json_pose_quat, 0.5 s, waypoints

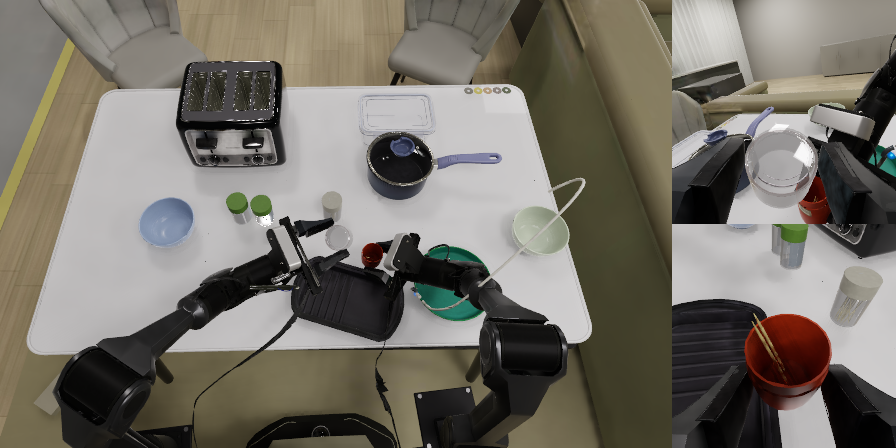R 360 -160 94, 43 74 -52, 88 -47 7, 44. L 345 -67 243, 40 -92 -2, -89 -39 -23, 46. Camera 5 -46 975, 45 -3 -89, -6 -100 1
{"right": {"position": [0.360, -0.160, 0.094], "rotation": [0.227, -0.737, -0.463, -0.437], "gripper": 0.044}, "left": {"position": [0.345, -0.067, 0.243], "rotation": [0.314, 0.549, -0.457, 0.626], "gripper": 0.046}}

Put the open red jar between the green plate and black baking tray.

{"right": {"position": [0.438, -0.215, 0.077], "rotation": [0.219, -0.783, -0.384, -0.438], "gripper": 0.000}, "left": {"position": [0.430, -0.048, 0.256], "rotation": [0.216, 0.600, -0.299, 0.710], "gripper": 0.002}}
